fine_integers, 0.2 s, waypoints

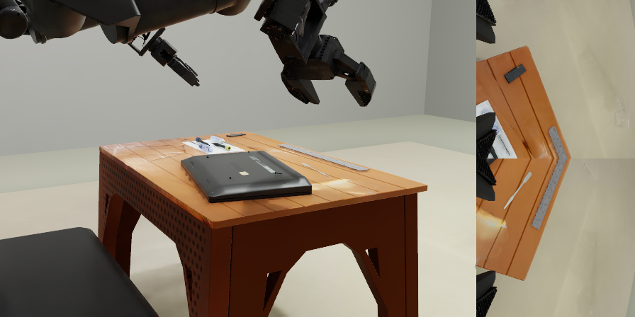R 459 -308 156, 68 30 -67, 42 -91 3, 82. L 465 315 147, 68 -28 -68, -40 -91 -3, 82. Camera -176 -1091 284, 46 86 -22, 88 -48 -1
45888,-30815,15650,-26679,-6065,-12011,8240,46531,31535,14675,26951,-5868,11879,8240

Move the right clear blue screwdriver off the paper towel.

44471,-29603,15742,-26754,-8306,-10869,8240,45889,30240,14579,27018,-8238,10657,8240
